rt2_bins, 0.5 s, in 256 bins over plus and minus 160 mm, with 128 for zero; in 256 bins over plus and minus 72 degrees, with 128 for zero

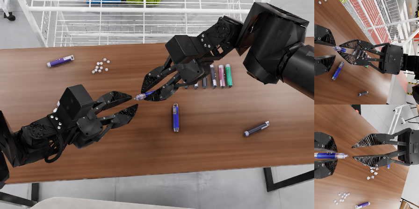R 451 -42 125, -22 66 -71, 91 40 9, 13. L 421 -2 146, 48 -72 -50, -84 -55 -1, 19. Camera 145 -10 901, 34 -6 -94, -6 -100 5

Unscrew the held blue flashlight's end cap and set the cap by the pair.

0 126 126 130 133 123 135 255 129 127 126 128 128 128 203
